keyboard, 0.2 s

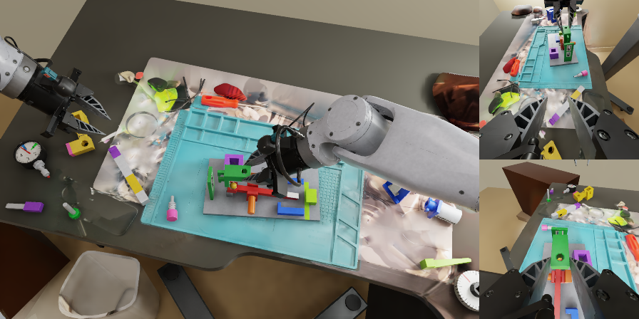R 14 675 336, -70 71 6, 5 -3 100, 26. L -274 625 415, 63 78 -6, -17 6 -98, 33. Camera 790, 0 88 48, 100 0 0

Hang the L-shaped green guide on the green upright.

R> a2 f3 e1 x26 L> a1 f1 x1
